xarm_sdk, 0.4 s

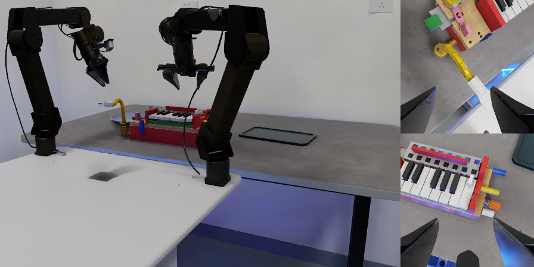R 204 -122 222, 58 18 -79, 26 -96 -3, 59. L 230 233 219, 9 -40 -91, -57 -77 28, 60. Camera -817 -631 371, 88 40 -26, 41 -91 -1
right.set_servo_cartesian([203.9, -121.5, 221.8, -178.0, -37.5, 14.0])
right.set_gripper_position(594)
left.set_servo_cartesian([229.8, 232.7, 219.4, 162.8, -17.7, -31.3])
left.set_gripper_position(599)

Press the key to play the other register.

right.set_servo_cartesian([190.0, -127.0, 242.4, -177.7, -40.5, 27.0])
right.set_gripper_position(604)
left.set_servo_cartesian([211.5, 256.1, 238.3, 166.9, -31.6, -42.0])
left.set_gripper_position(597)
